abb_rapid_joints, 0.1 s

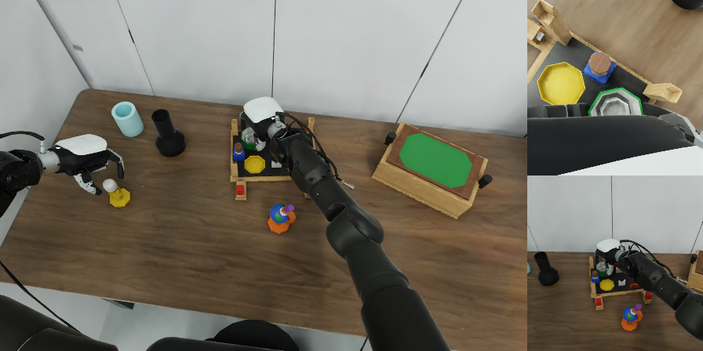R joints -61 3 42 55 -46 5 15, 589 98 39, -14 34 -93, 75 65 12, 58, tips -59 113 171, -56 191 167, -39 119 98, -57 126 97, -77 128 95. L joints -23 72 -29 14 10 -22 -32, 392 415 67, -37 -37 -85, 84 -52 -14, 49, tips 59 117 172, 54 188 164, 41 124 102, 57 127 101, 77 129 98. Camera 37 -9 846, 48 6 -88, 13 -99 0
T_ROB_R: MoveAbsJ [-61.3,2.7,41.8,54.9,-45.9,5.1,15.3], vmax, fine, tool0;
T_ROB_R: g_MoveTo 58.5;
T_ROB_R: Set_thumb [-59.5,113.1,171.5];
T_ROB_R: Set_index [-55.9,191.0,166.8];
T_ROB_R: Set_middle [-39.4,119.3,98.1];
T_ROB_R: Set_ring [-56.6,125.6,97.3];
T_ROB_R: Set_little [-76.6,127.9,94.6];
T_ROB_L: MoveAbsJ [-23.3,71.8,-28.9,14.1,9.8,-22.5,-31.8], vmax, fine, tool0;
T_ROB_L: g_MoveTo 49.2;
T_ROB_L: Set_thumb [59.4,117.3,172.0];
T_ROB_L: Set_index [54.4,188.2,164.0];
T_ROB_L: Set_middle [41.2,124.1,101.8];
T_ROB_L: Set_ring [56.7,126.6,100.5];
T_ROB_L: Set_little [77.2,128.8,98.1];

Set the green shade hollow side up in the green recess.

T_ROB_R: g_MoveTo 11.5;
T_ROB_R: Set_thumb [-59.5,112.9,171.5];
T_ROB_R: Set_index [-55.9,190.9,166.8];
T_ROB_L: g_MoveTo 46.7;
T_ROB_L: Set_thumb [59.4,117.1,172.0];
T_ROB_L: Set_index [54.4,188.3,164.0];
